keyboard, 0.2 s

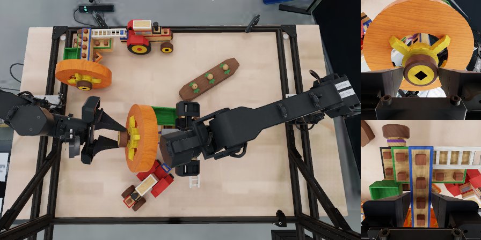R -8 606 68, -41 91 10, -1 10 -99, 32. L -159 555 66, 96 23 -16, 28 -70 66, 51. Camera 805, 0 98 20, 100 0 0

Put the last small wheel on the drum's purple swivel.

R> x32 L> d1 f1 x41
